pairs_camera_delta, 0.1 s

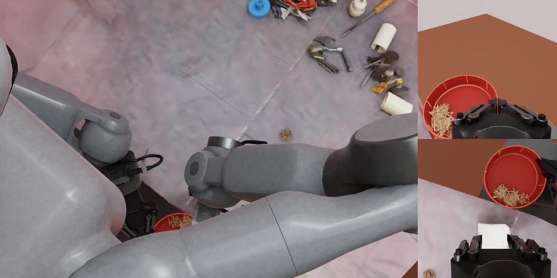R 9 111 1217, -1 18 98, -98 -21 3, 46. L -118 240 1242, 28 86 43, -95 31 -2, 4. Camera 1250, 0 -19 -98

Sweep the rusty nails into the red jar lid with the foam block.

R: position x=+45 y=-69 z=+13 rotation rx=+1.4 ry=+0.9 rz=+1.3 grip=-44 | L: position x=+0 y=+0 z=+0 rotation rx=+0.1 ry=-0.1 rz=+0.0 grip=-4
